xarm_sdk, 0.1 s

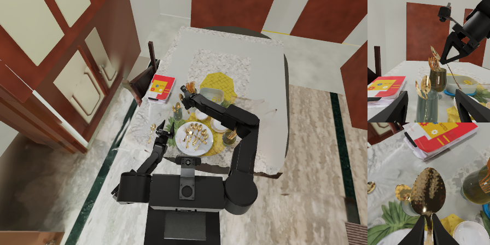R 603 25 213, 46 45 -77, 69 -72 -1, 9. L 454 116 196, 94 -26 23, -28 -96 8, 56. Camera -132 13 1248, 49 1 -87, 4 -100 1
right.set_servo_cartesian([602.8, 25.3, 213.4, -179.2, -39.9, 43.1])
right.set_gripper_position(80)
left.set_servo_cartesian([453.5, 115.5, 196.4, 18.4, -75.8, 145.6])
left.set_gripper_position(476)

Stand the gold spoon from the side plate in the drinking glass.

right.set_servo_cartesian([606.1, 47.9, 225.3, -179.9, -48.0, 47.1])
right.set_gripper_position(0)
left.set_servo_cartesian([453.5, 115.3, 196.3, 18.5, -75.7, 145.5])
left.set_gripper_position(478)
